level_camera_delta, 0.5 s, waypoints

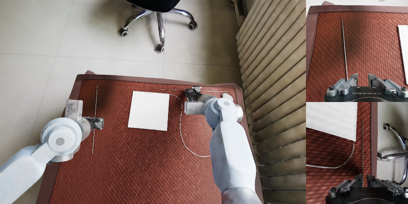R 146 787 409, -21 72 66, 3 -67 74, 10. L -215 752 262, 6 89 46, 100 -3 -8, 22. Camera 801, 0 91 41, 100 0 0

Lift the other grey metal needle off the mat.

R504483492500500500501 L478510505492489502501
